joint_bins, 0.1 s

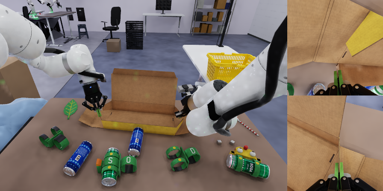R joints 17 11 5 -145 0 191 -1, 553 -183 46, 55 23 -81, 41 -91 1, 4. L joints -1 21 -10 -106 -16 108 -23, 525 237 68, -35 -27 -90, 41 -91 11, 4. Camera -113 2 595, 84 1 -54, 2 -100 1

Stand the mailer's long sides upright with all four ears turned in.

126 127 130 126 127 129 128 0 127 138 128 141 130 114 124 0
